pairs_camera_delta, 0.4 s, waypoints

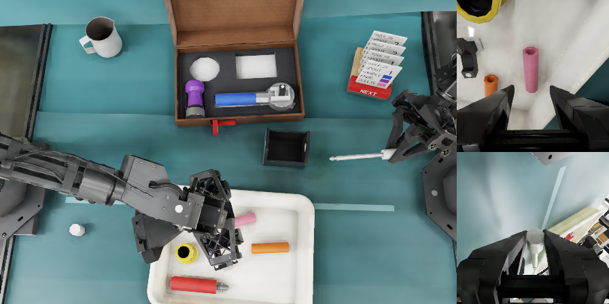R 312 2 754, -46 73 50, 7 59 -80, 17. L 0 124 728, 27 22 94, -24 -92 29, 39. Camera 792, -2 -30 -95

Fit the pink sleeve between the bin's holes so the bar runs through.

R: position x=-4 y=-1 z=+18 rotation rx=+0.7 ry=+4.4 rz=+7.0 grip=-17 | L: position x=+1 y=+0 z=-2 rotation rx=-0.1 ry=+0.4 rz=-0.1 grip=+1
